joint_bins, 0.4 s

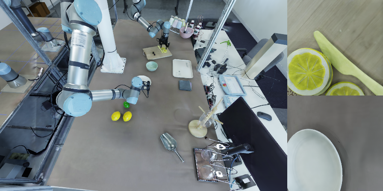R joints 41 -98 98 -20 129 76, 335 -403 82, -1 50 -87, 2 -87 -50, 32. L joints -49 -120 -75 -110 -122 66, 594 363 23, 0 1 -100, -89 46 0, 72. Camera 423 -1134 997, -4 58 -81, 100 7 1

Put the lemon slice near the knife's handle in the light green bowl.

128 128 128 128 128 128 93 129 128 129 127 128 128 140
